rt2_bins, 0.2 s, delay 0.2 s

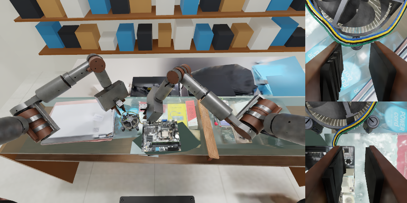R 565 47 59, 0 42 -91, 100 1 1, 19. L 594 179 60, -24 -24 -94, -72 70 1, 23. Base. Head 0 51. Camera 155 -1 684, 62 2 -78, -1 -100 -3

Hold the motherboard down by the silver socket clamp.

0 120 112 135 138 128 128 192 107 101 140 128 128 155 175 128 128 128 128 128
